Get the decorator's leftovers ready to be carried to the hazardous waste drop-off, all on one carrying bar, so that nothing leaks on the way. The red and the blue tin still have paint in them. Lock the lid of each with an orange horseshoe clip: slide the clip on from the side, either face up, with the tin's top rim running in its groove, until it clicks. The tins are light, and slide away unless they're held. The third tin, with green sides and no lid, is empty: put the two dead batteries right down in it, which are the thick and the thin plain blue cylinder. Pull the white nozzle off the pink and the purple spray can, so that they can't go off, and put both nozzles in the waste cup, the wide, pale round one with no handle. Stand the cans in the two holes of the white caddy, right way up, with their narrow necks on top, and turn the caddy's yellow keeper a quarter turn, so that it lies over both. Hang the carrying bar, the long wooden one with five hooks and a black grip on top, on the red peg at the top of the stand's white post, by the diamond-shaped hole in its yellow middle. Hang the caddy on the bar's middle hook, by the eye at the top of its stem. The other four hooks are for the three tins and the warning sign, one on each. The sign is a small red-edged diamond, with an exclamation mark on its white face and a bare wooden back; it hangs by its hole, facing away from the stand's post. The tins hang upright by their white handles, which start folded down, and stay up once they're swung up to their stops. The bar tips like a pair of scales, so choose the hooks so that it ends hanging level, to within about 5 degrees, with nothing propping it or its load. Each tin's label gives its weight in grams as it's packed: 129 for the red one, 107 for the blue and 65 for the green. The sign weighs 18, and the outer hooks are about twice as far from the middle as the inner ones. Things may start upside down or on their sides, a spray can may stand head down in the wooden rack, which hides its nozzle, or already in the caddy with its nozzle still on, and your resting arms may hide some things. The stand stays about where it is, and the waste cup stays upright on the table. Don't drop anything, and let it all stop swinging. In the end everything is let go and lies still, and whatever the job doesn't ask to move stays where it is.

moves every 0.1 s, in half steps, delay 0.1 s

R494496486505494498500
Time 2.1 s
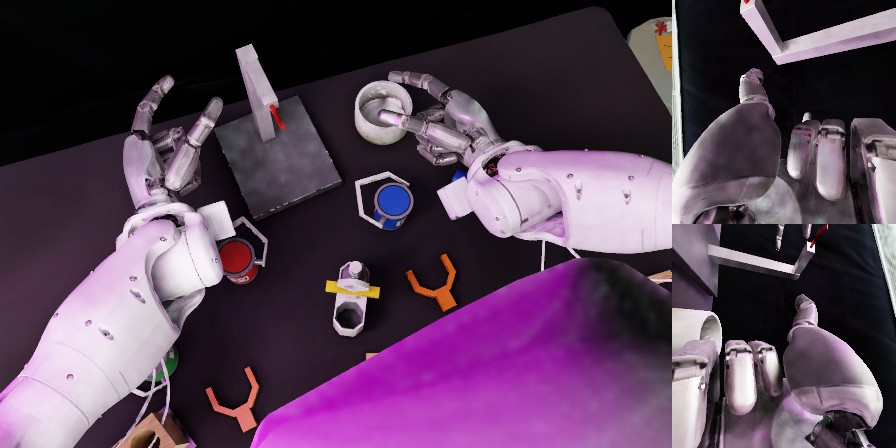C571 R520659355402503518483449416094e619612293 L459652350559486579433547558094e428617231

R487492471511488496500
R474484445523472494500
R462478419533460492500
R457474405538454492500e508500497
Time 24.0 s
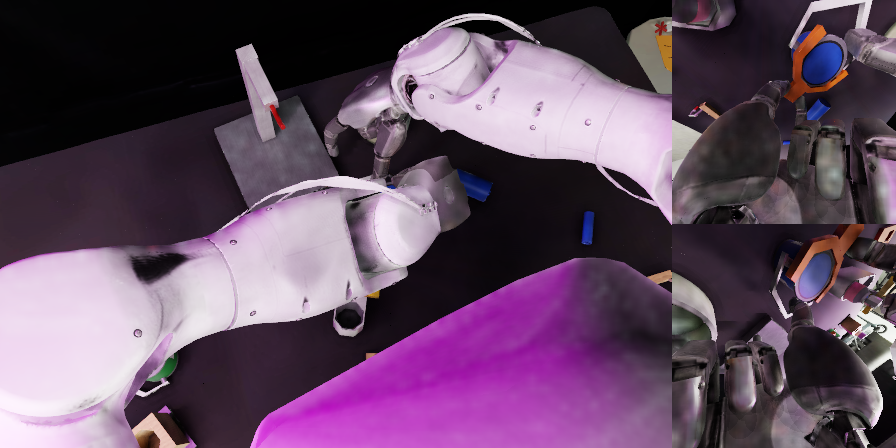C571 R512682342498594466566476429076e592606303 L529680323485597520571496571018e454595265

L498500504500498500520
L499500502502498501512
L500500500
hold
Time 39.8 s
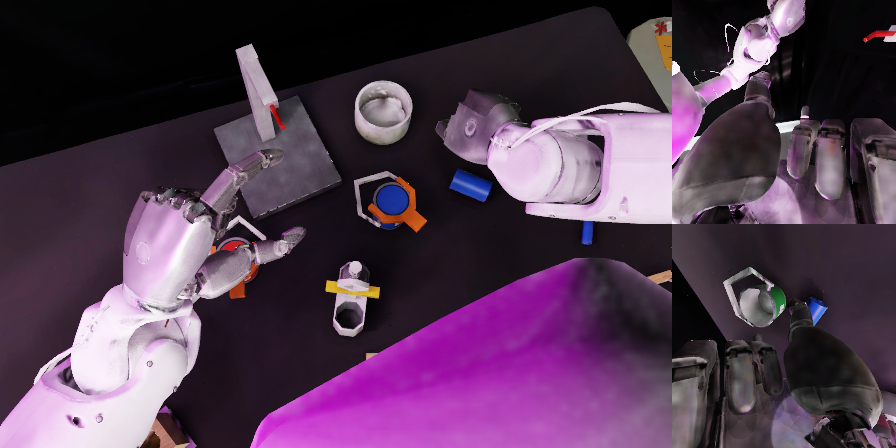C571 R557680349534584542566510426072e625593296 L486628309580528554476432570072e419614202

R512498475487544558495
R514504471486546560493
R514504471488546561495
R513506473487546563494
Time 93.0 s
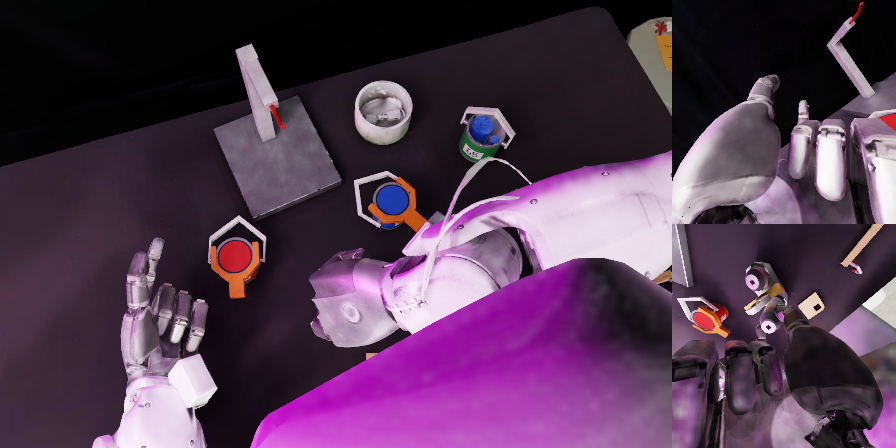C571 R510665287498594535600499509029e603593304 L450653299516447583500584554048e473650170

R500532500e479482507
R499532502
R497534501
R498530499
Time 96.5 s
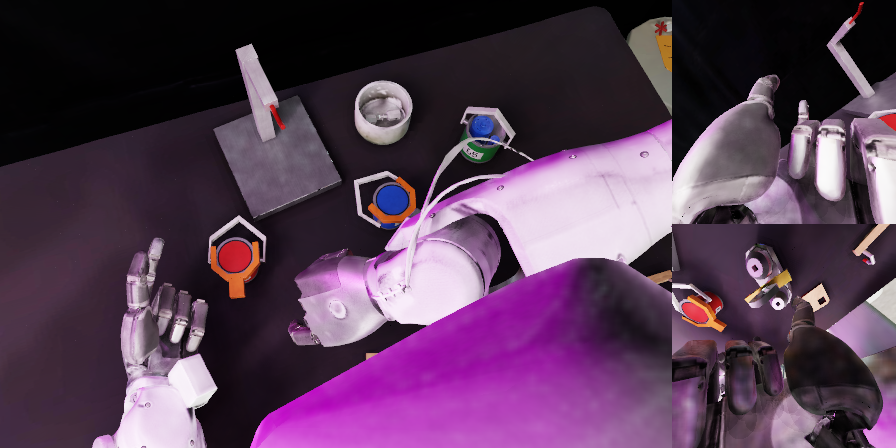C571 R506668286495596527599502514082e596584306 L450653299516447583500584554048e473650170

R497524519
R503514526
R509504531
R507500537e500482500
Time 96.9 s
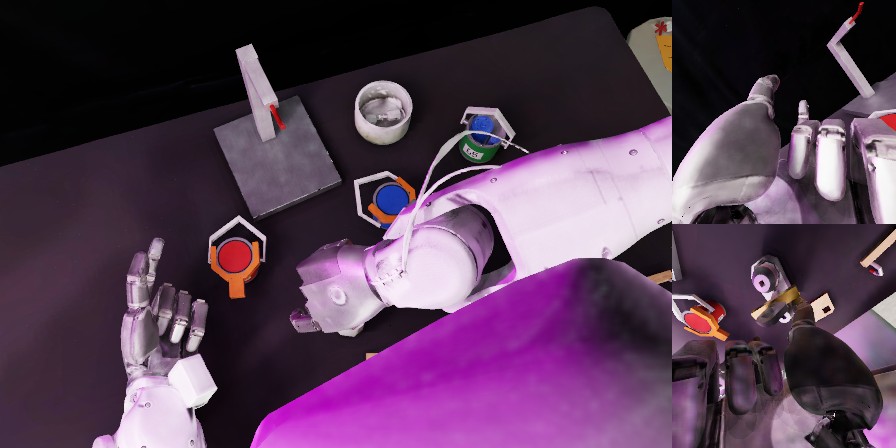C571 R506671291495596527599502514082e596585306 L450653299516447583500584554048e473650170

R500500536e493482501
R491500531
R485500526
R484498519
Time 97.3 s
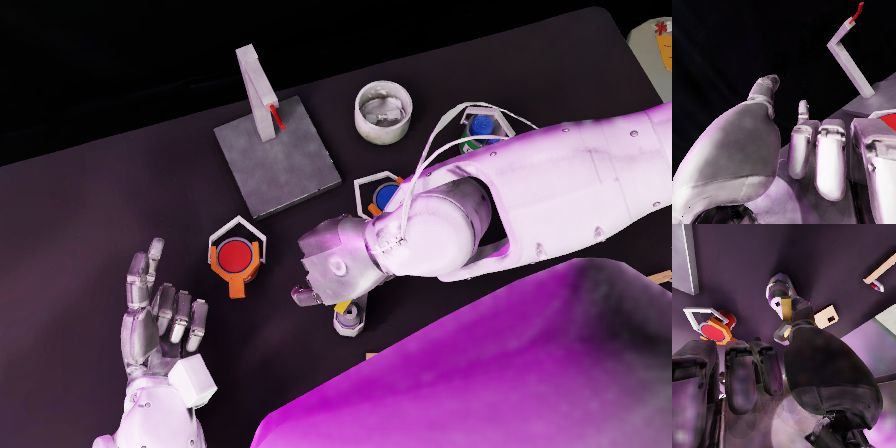C571 R505671299495596527599501514082e595583306 L450653299516447583500584554048e473650170

R486500511
R491500505
hold
R507500499
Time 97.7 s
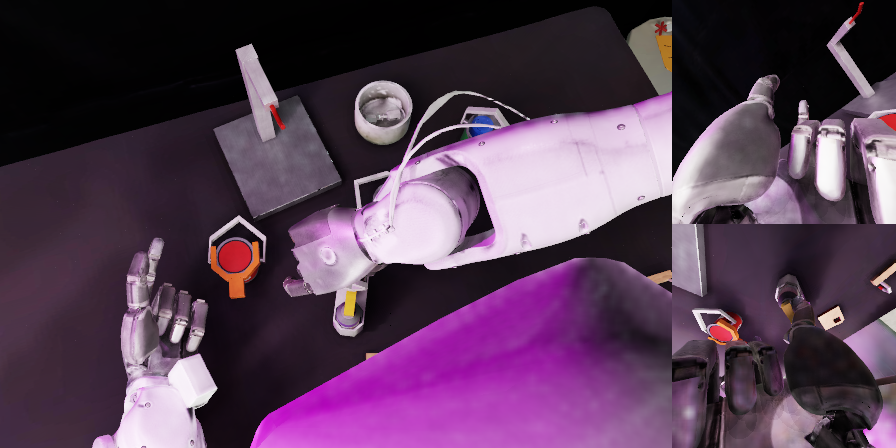C571 R503671301495596527599501514082e593583306 L450653299516447583500584554048e473650170

R515500496
R509500500
Re496490500
Re494492499
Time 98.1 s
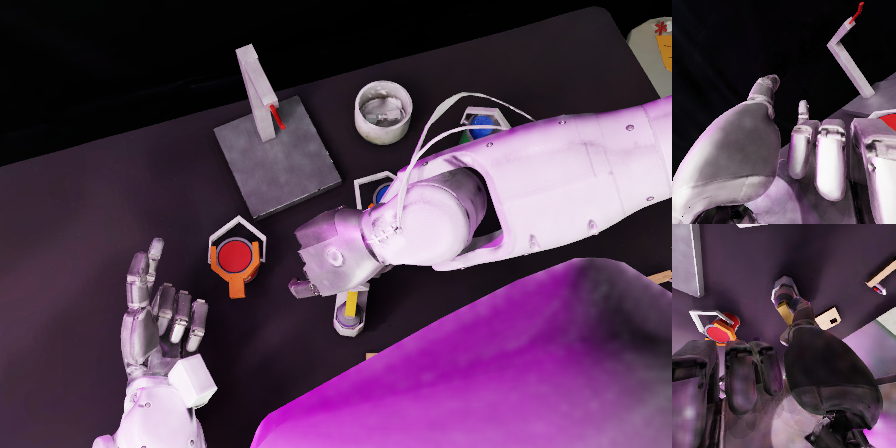C571 R505671301495596527599501514082e595583306 L450653299516447583500584554048e473650170

hold
hold
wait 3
R505486504 L503502504497506505500
R507472508 L505506507495512511500
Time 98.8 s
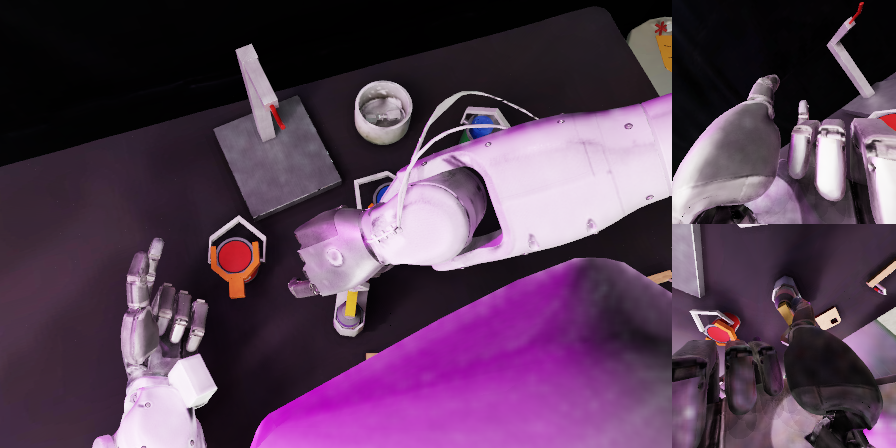C571 R505671301494596527599502514082e595582306 L451653300517447583499584554048e472650171

R508468511 L513512515491524522500
R508468511 L518518522486534533500
R504482506 L522524528482544542500e380462530
R502496501 L526528533478552549500e363446547
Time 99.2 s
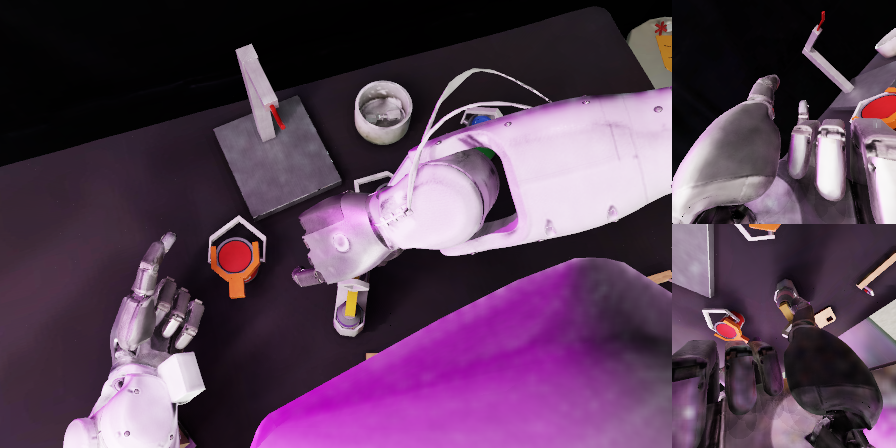C571 R506665303494596527599502514082e597578306 L454657303544461581493588547048e459647174

L523528534477554551500
L523528534477552551500
L525526535477552551500e418444589
L525526535478554549500e424436601
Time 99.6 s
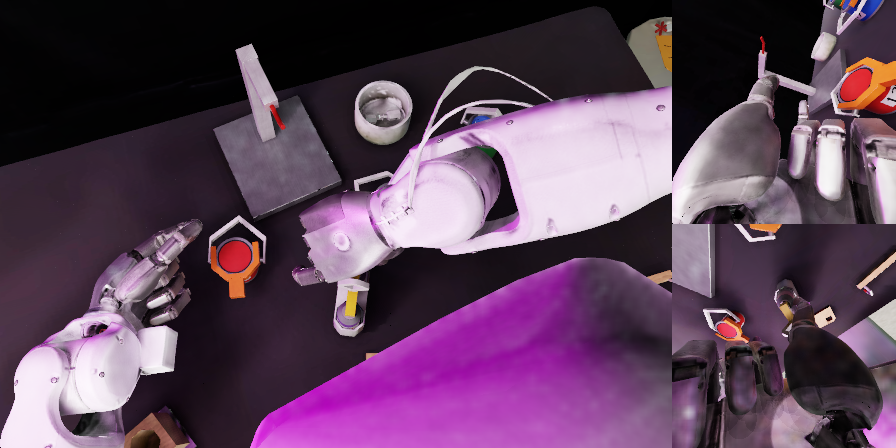C571 R506664303494596527599502514082e598578306 L459665309582498558476590537048e436636189

L521528535479554552500
L523526536480552550500
L523536536478554554500
L527546536476558557500e494380662
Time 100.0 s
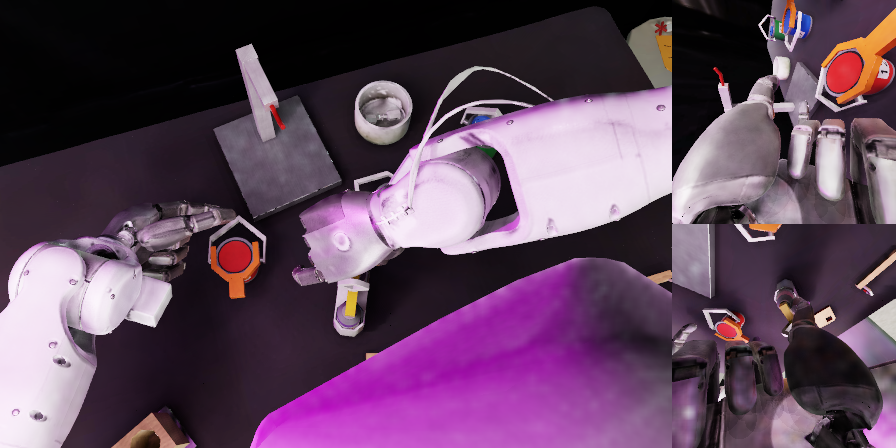C571 R507664303494596527599502514082e598578306 L464671316591535521459584536048e424620213

L526550533477556556500e520400655
L520550532480552555500e544420642
L515530523488534534500e540454591
L514518512495518515500
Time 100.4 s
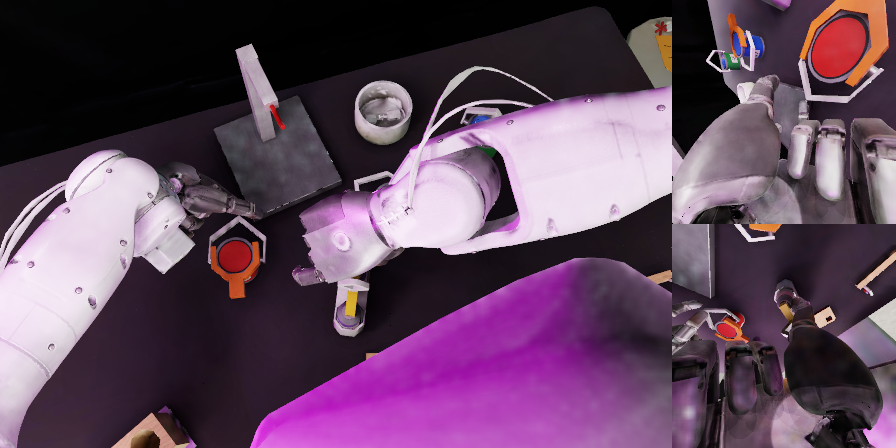C571 R507664303495596527599502514082e598578306 L469681321575565484446573541048e427604239

L507510504496508507500
hold
hold
hold
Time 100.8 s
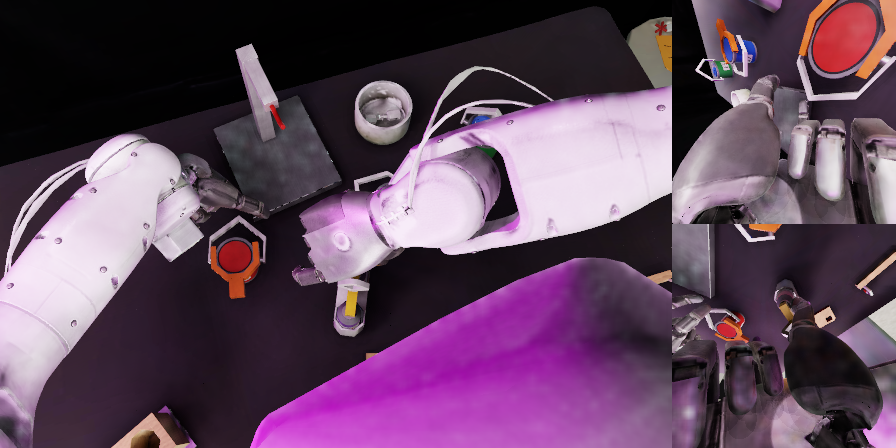C571 R507664303495596527599502514082e598578306 L470683322570568478445571543048e430603243

hold
L496502489
L492508476
L489510472503498499500
L489508472e484472488
L494488486e491458500
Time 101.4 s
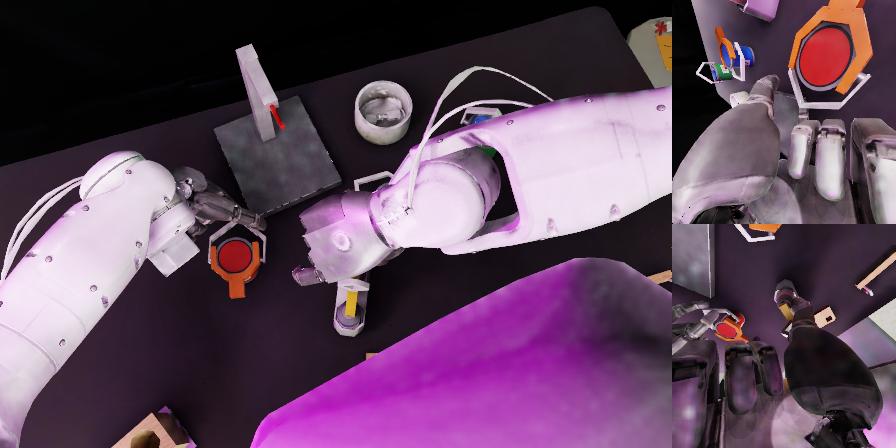C571 R507664303495596527599502514082e598578306 L468684317571568479445571543048e427602240

L497466501
L498460499
L500462496
L501464489e495452497
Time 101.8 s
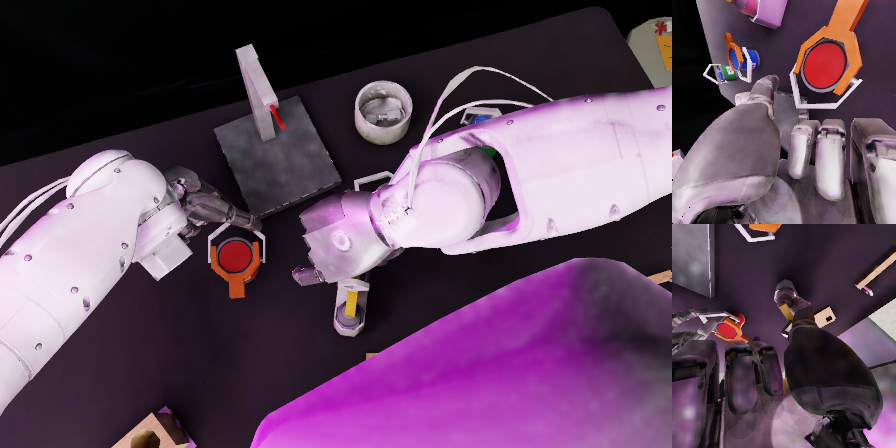C571 R507664303495596527599502514082e598578306 L468678316570568479445571543048e425595239

L499464484e493446496
L498466481
L499470475
L498476472
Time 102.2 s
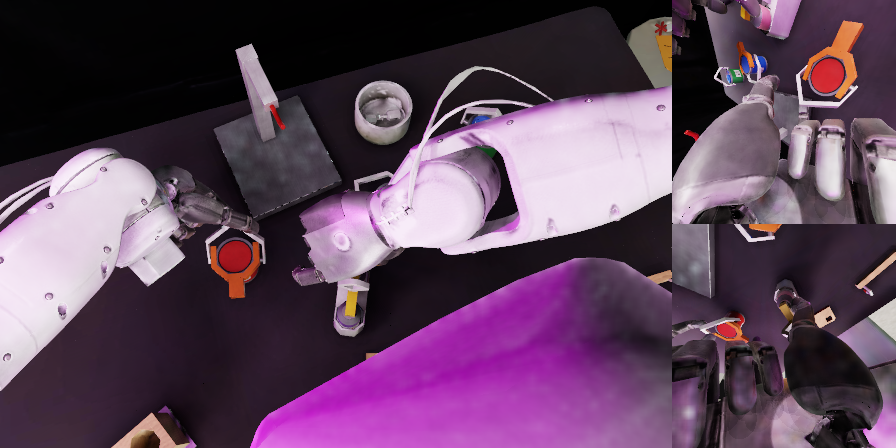C571 R507664303495596527599502514082e598578306 L468670312570568479445571543048e423587237

L499480470e495458484
L500484473e500454491
L499488479
L499494479
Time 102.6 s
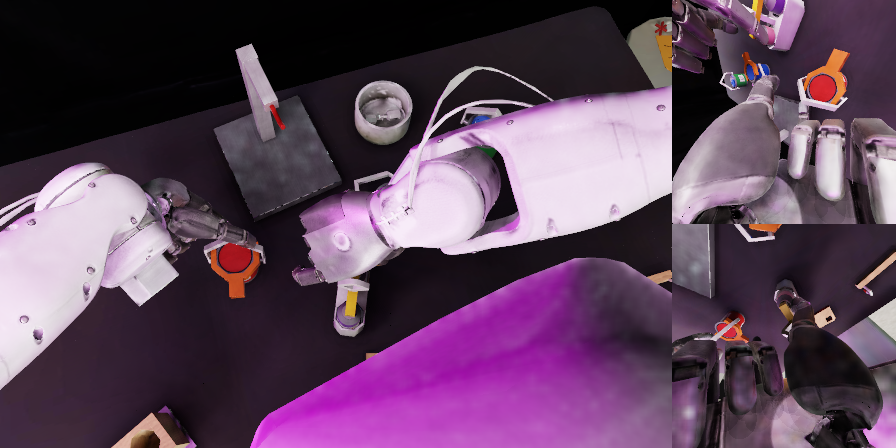C571 R507664303495596527599502514082e598578306 L468666306571568479445571543048e421580233

L498494481
L498496490e508466506
L498500499e515460519
L501498512
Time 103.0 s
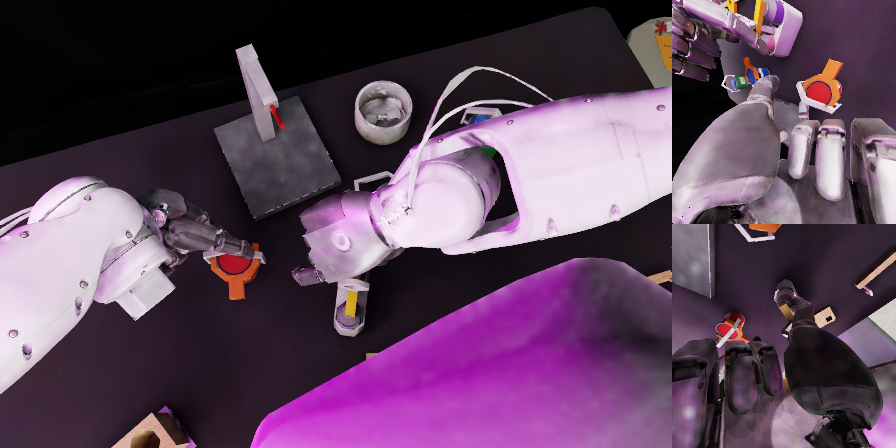C571 R507664303495596527599502514082e598578306 L468666303571567479445571543048e421576231

L502500519
L501500512
Le508486511
Le507486508
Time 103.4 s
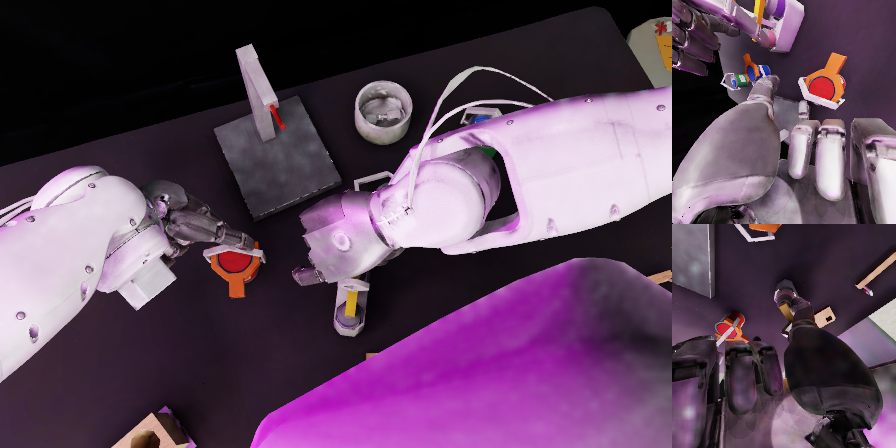C571 R507664303495596527599502514082e598578306 L468666305571568479445571543048e423575234

hold
hold
hold
hold
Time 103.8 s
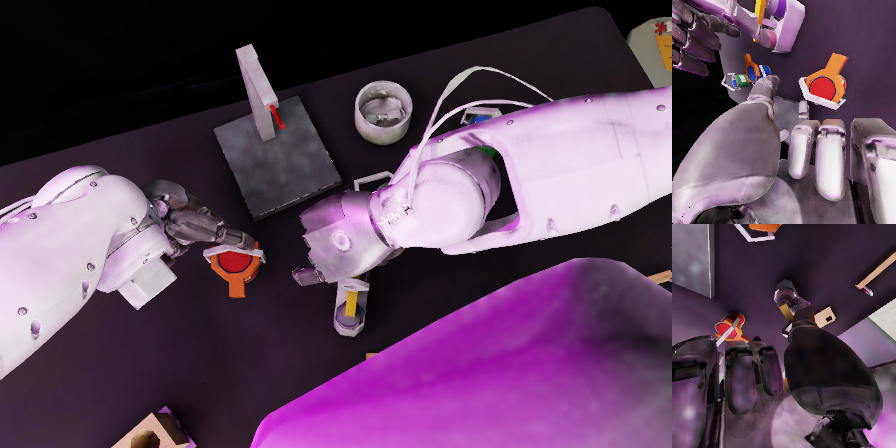C571 R507664303495596527599502514082e598578306 L468665305571568479445571543048e424573235

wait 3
R513496504501502498500 L493488501
R529492510 L486476502
R562486519501500498500 L488474505e510468503
R589480528504500497500 L495474511501498498500e517462511
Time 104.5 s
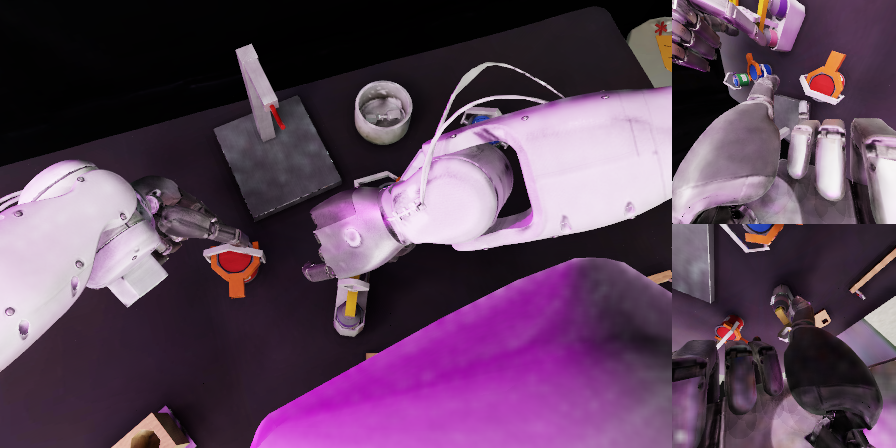C571 R512663304496596528599500514082e603576304 L466662306571568479445571543048e424572234

R603486526 L523492527507496495500
R609494518 L546512538512496490500
R606508507499500502500 L568522551514494485500
R598518499496500503500e575492452 L585528564517492484500e535528560
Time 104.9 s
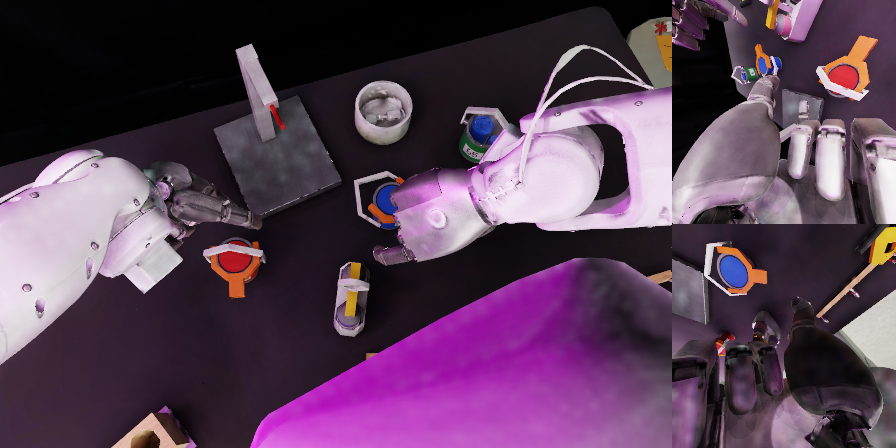C571 R532661308497596529599499514082e620573298 L470661311574566484447571546048e427569238

R568516498e545488467 L589536559518490482500e538538559
R541508498498500504500 L591540556519488480500
R519504498 L592548548520484478500
Re493486501 L593554541520482477500
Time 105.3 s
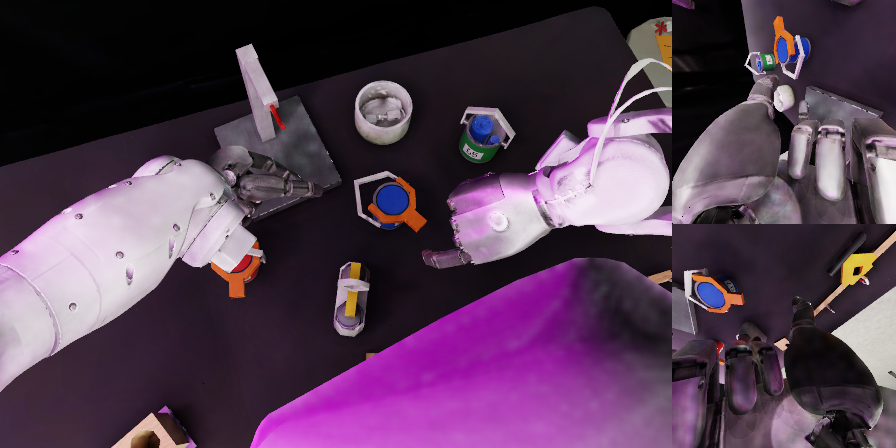C571 R548664308495596527599501514082e632572290 L492670326584554502453571553048e434581251

Re486480506 L583554534518480478500
L578552527515480478500
L556536518512488486500
L535522510507492490500
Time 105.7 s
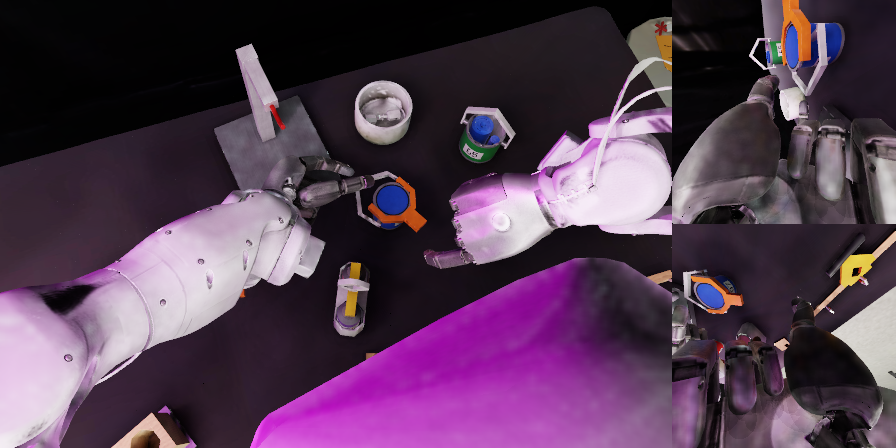C571 R548664308495596527599501514082e631570291 L510681334590538521457571556048e441597257

L515510505503496495500
Re491486505 L505504498
Re491488505
hold
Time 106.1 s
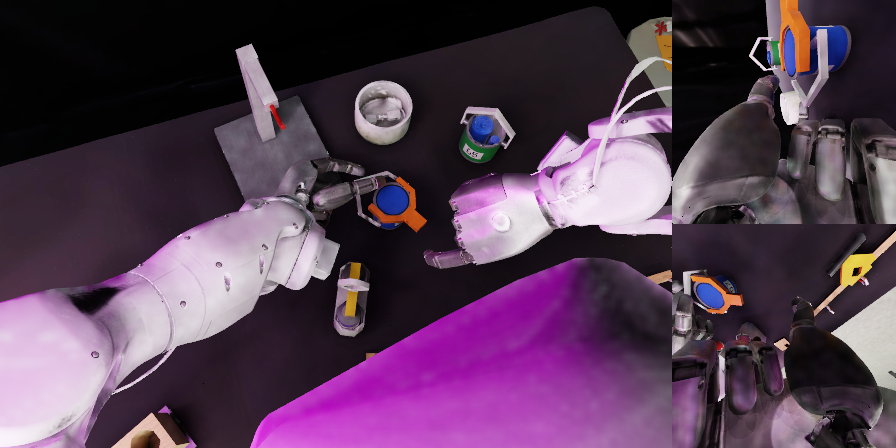C571 R548664308495596527599501514082e630569291 L513683335591535524458571556048e444602257

hold
hold
hold
hold
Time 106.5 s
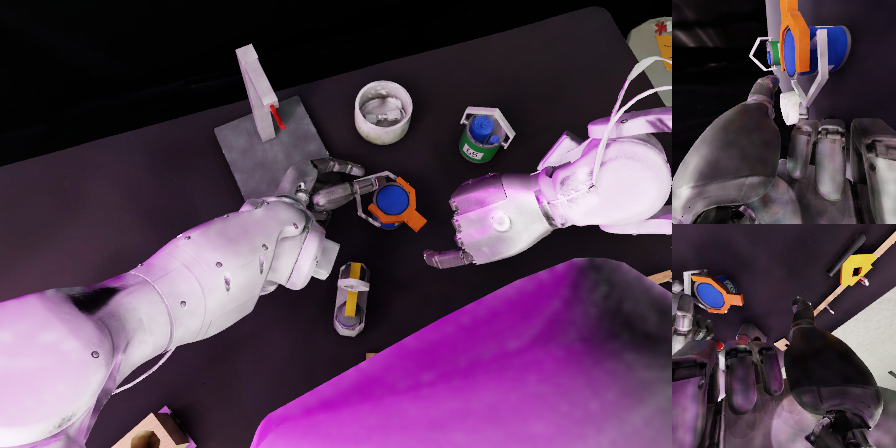C571 R548664308495596527599501514082e630569291 L513683335591535524458571556048e443602257

hold
hold
L496506489
L494514479
L492514476
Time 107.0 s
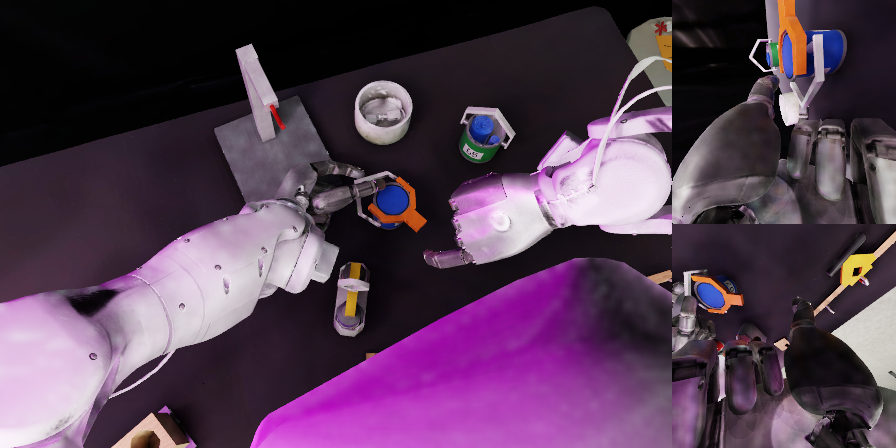C571 R548664308495596527599501514082e630569291 L513684333591535524458571556048e443602257

L492510476
L495490488
L496468498
L500460500
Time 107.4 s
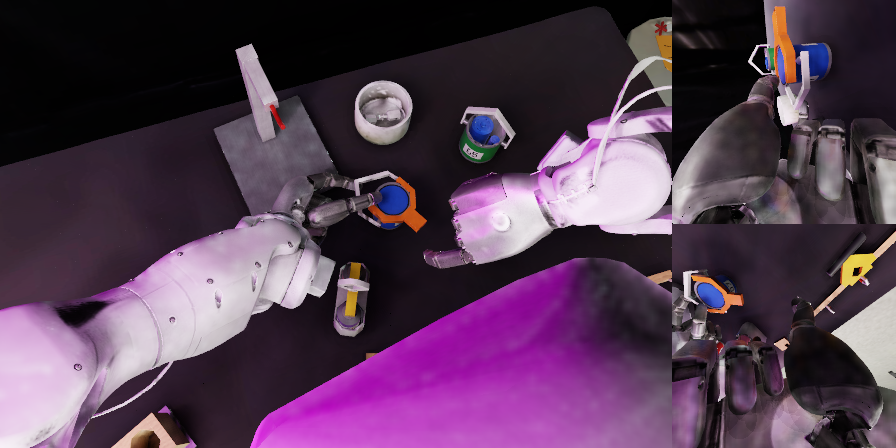C571 R548664308495596527599501514082e630569291 L512684330591535524458571556048e440601255

L503462499
L507464495
L511466492
L516470490
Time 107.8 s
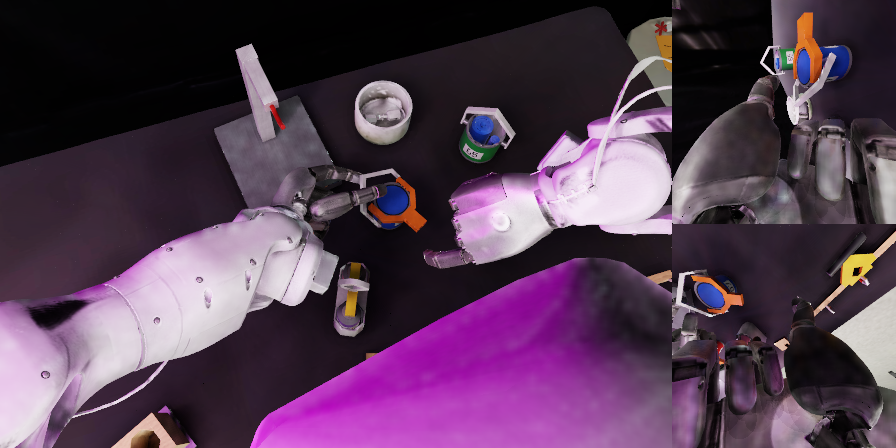C571 R548664308495596527599501514082e630569291 L513676328591535524458571556048e438596254

L520472487
L522474486
L523478485
L522486486
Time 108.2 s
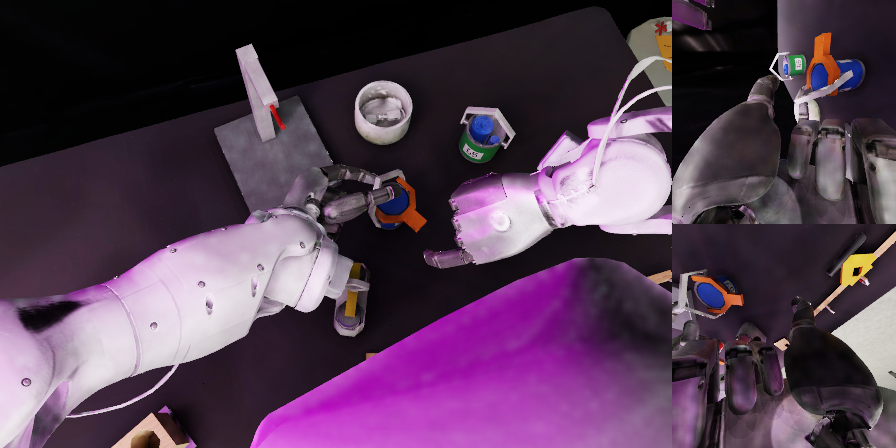C571 R548664308495596527599501514082e630569291 L518670325591535524458571556048e437593254

L520492487
L517492488
L515494492
L509498495
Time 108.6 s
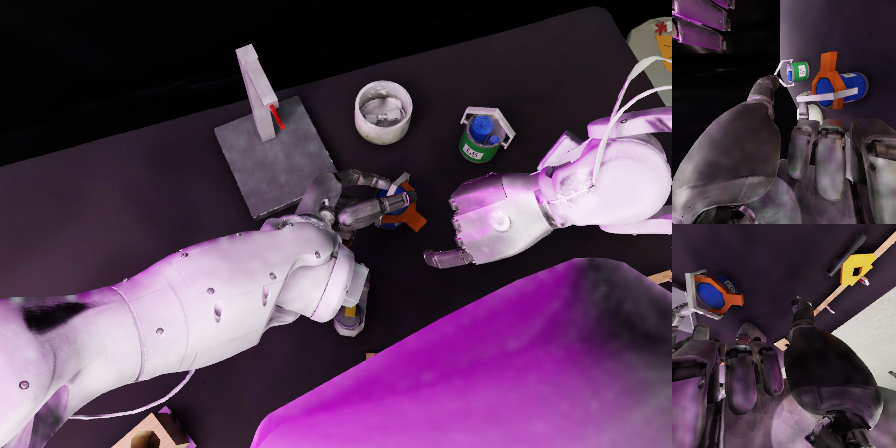C571 R548664308495596527599501514082e630569291 L522668323591535524458571556048e438592255

L503500499
L491500505
L484500510
L489500508
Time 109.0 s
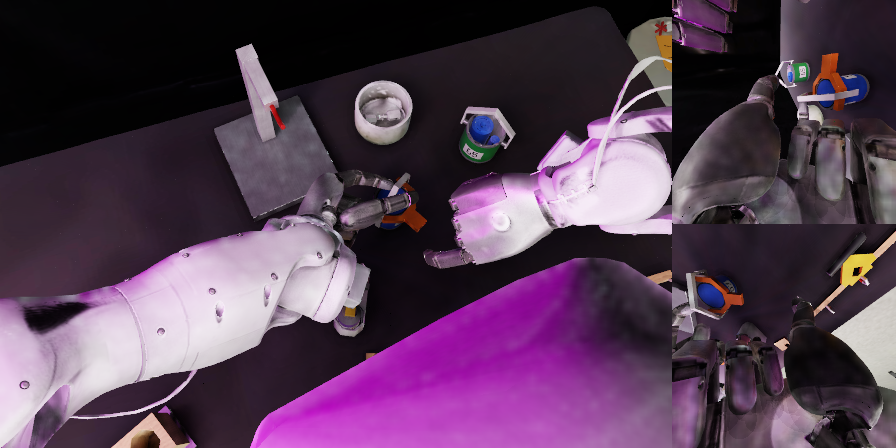C571 R548664308495596527599501514082e630569291 L521668323591535524458571556048e438592255

L496500503
hold
hold
R506504496498508499500 L491488500
R514508494497516501500 L483478503
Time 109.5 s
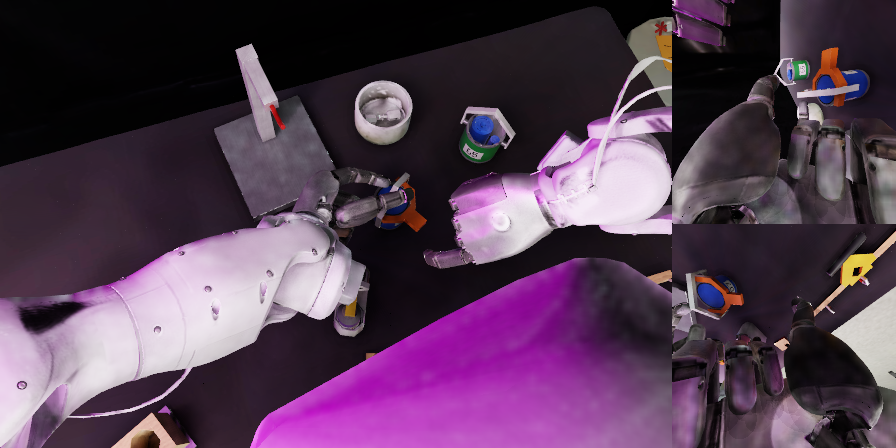C571 R548664308495596527599501513082e631569291 L520667324591535524458571556048e437591254

R528518489493534501500 L463468498
R539526484488548501500e532512476 L447460490
R554532477487562500496e544520466 L425458476
R562536475486572502500 L409460464
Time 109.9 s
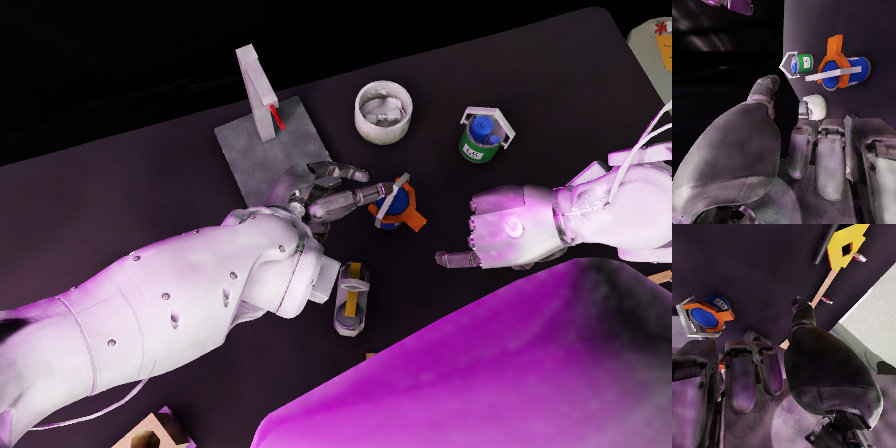C571 R554669304501598521598502483082e636572286 L511660322591535524458571556048e431585247

R562540473483574503500 L401460460
R562540473483576503500 L400460460
R563540471484574501495 L409462464
R565540472484574501495 L416464468
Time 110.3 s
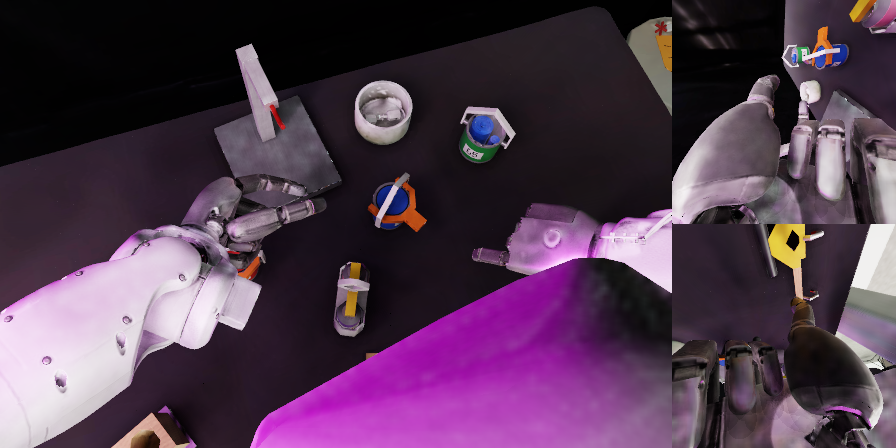C571 R566677297507600506573499432079e647579276 L490652313591535523458571556048e420578229

R556534476486564502500 L442476478
R545530477487554503500 L466486488
R529520485491538500500 L486494493
R518510491494522499500 L496498498
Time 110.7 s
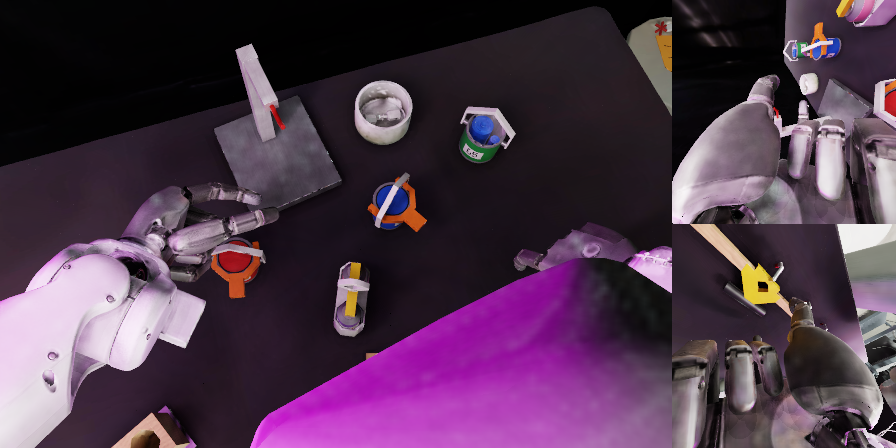C571 R575683292506600493535491407076e651583269 L479647309591535524458571556048e416576217

R509504495497508501500
hold
hold
hold
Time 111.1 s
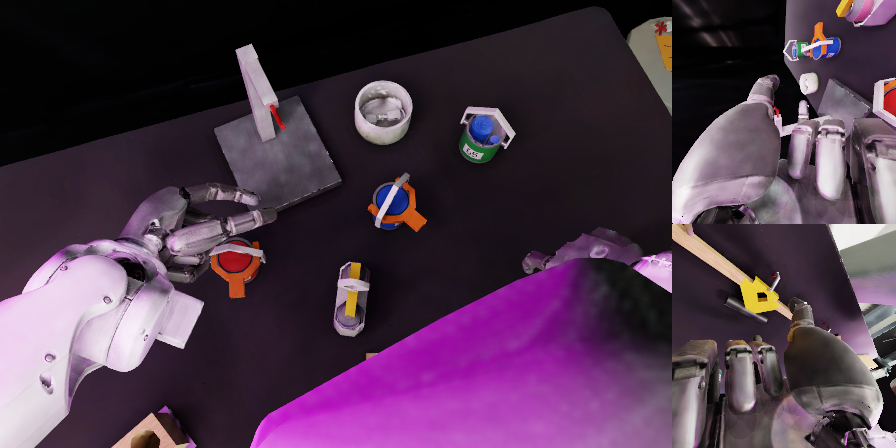C571 R577684291505599490529489405076e651583269 L479647309591535524458571556048e416576217

hold
R504514500502500501500
R509528500
R511530501504500502500
R511530501
R507520499
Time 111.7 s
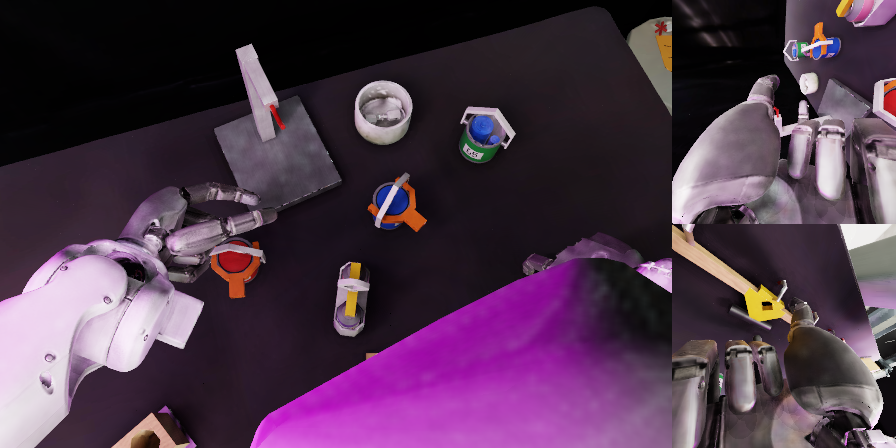C571 R579690292504600493529492405075e650584271 L479647309591535524458571556048e416576217

R503508499
R500504500500500500473e503506495
R500502500500500500473e504506493
R503502499500500500492
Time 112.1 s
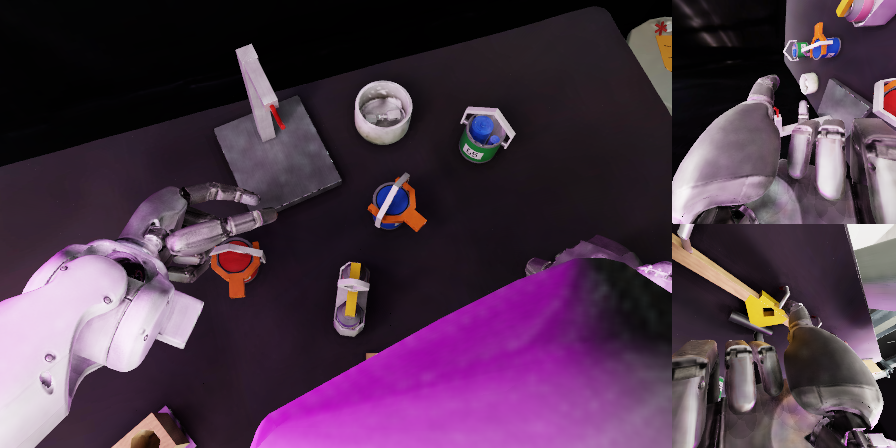C571 R579691292503600493529492405058e649585273 L479647309591535524458571556048e416576217

R503502499500500500492
R501502498500500500492
hold
hold
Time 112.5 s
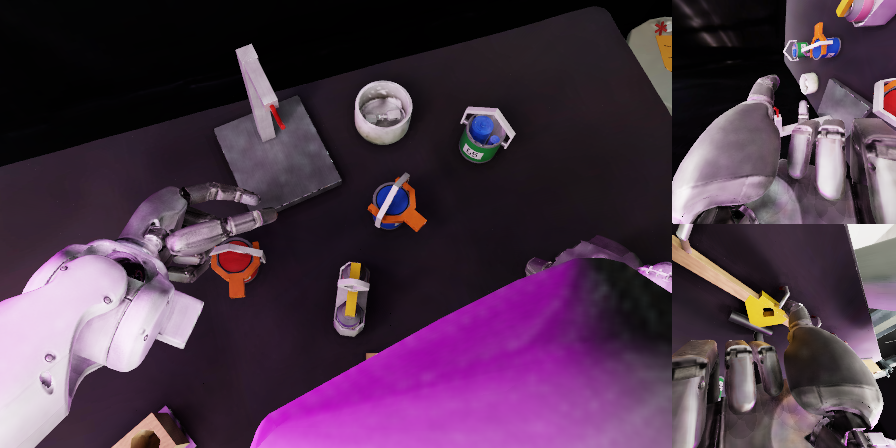C571 R579691292503600493529493405058e650585272 L479647309591535524458571556048e416576217

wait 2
R503486499
R503470499
R500466500
R500466500
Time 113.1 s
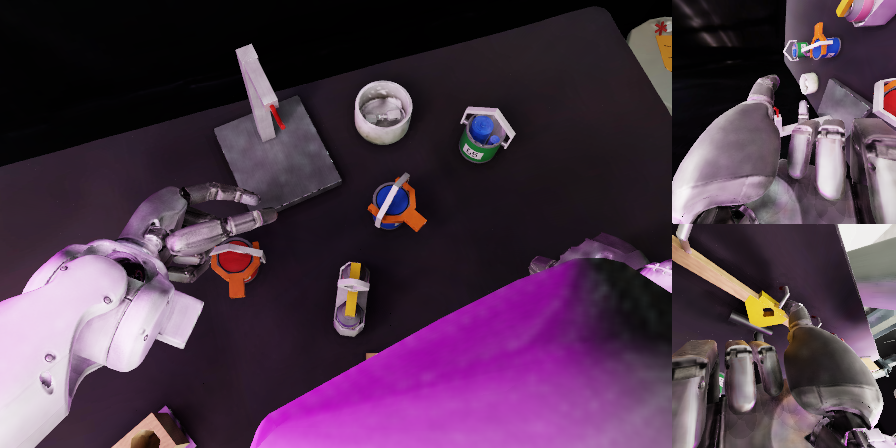C571 R579687291503600493529492405058e652584267 L479647309591535524458571556048e416576217

R502480501
R501496503
hold
hold
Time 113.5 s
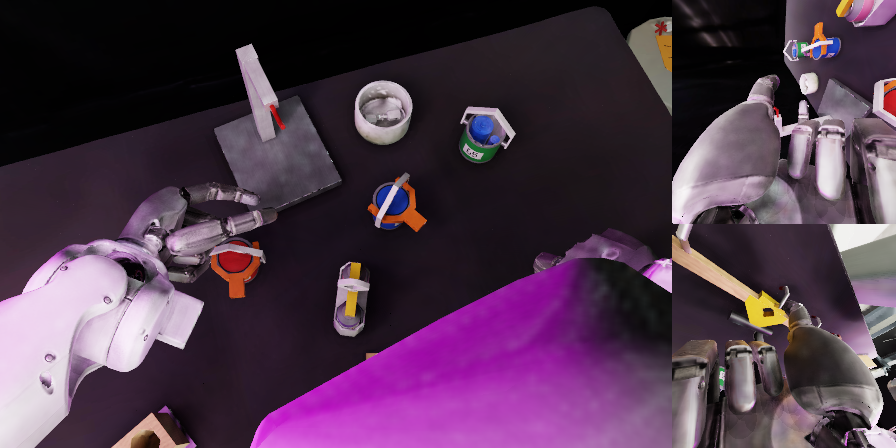C571 R579684291503600493529492405058e655585262 L479647309591535524458571556048e416577217

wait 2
R490490502495502506490 L502498501500500491496
R482482505489502513490 L504494502499498484500
R464464509478504527490 L505490504495496464500
R446446514467506540490 L508486506493496445500
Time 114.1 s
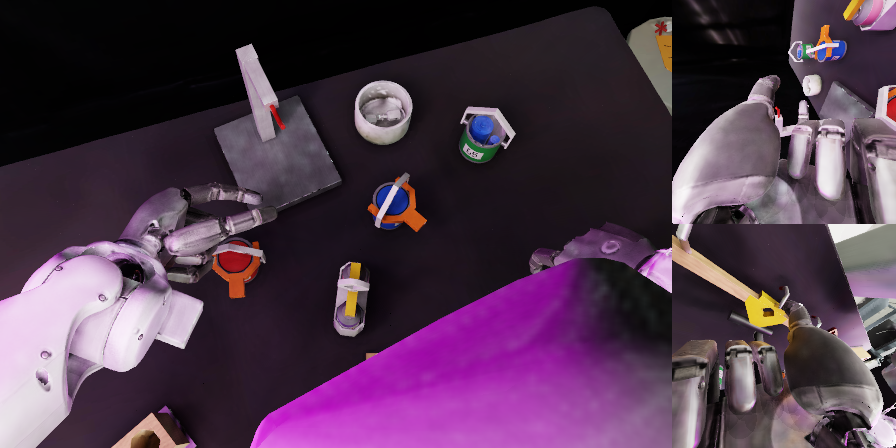C571 R576681292495599486529488405058e655585261 L480646309594525524465576555046e416578217

R434432521460506549490 L512482508491494433493
R424422523455506556490 L513478509489492423493
R419422525454506558490 L514480507490492420494
R417426524454506558490 L514482507490494421500
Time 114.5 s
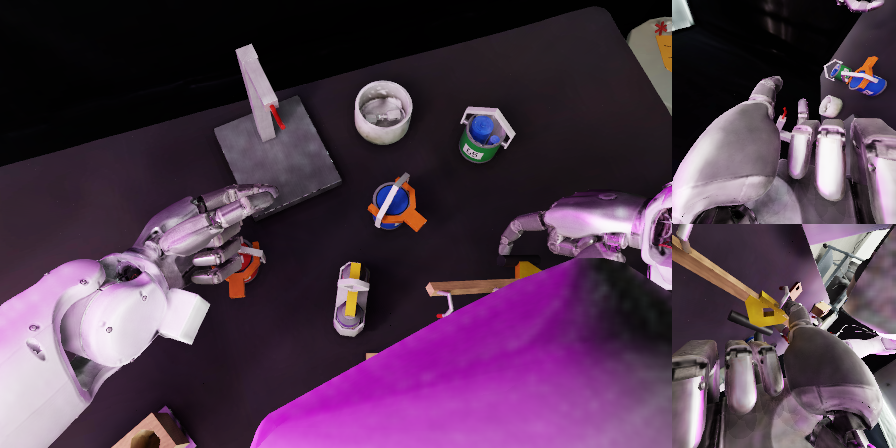C571 R561664297457579457532469411058e653583264 L483641311592475529508587549038e416586219

R413428524454504558490 L514484507491496431500
R411432523451502558490 L512486508492494440500
R409436522449502558490 L506490505493496459500
R407436521450502556490 L505494503498498477500
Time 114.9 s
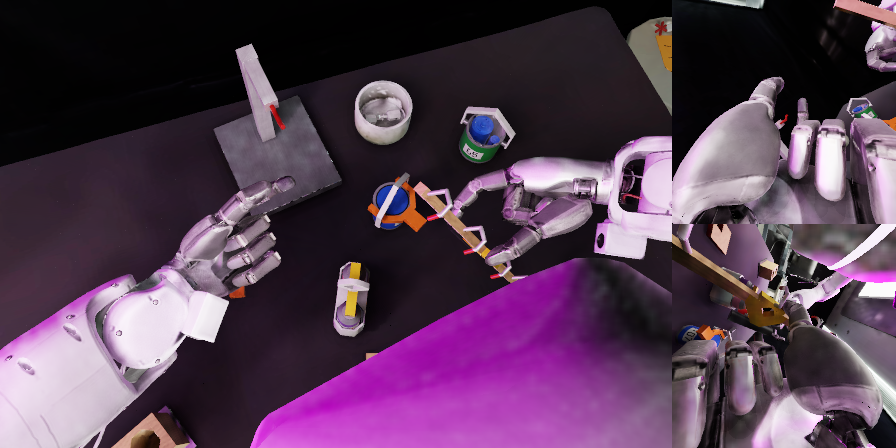C571 R543647304428532438546456423058e642582281 L486637312569437535547576544035e418595225

R407440521451502554490 L504498502499498488500
R405442520449502553490e434572548
R403446521448502550490e434584534
R403450521447502550490
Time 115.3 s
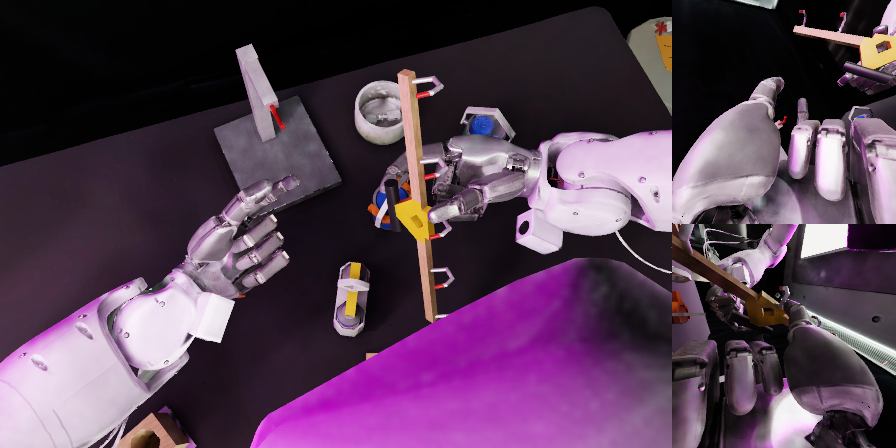C571 R523634311425476439564452440058e627592294 L487636312564432536553573544035e419597226

R408454519450502542490
R416462517456500536490
R441474511470500525490
R464484505482500514490e478546489
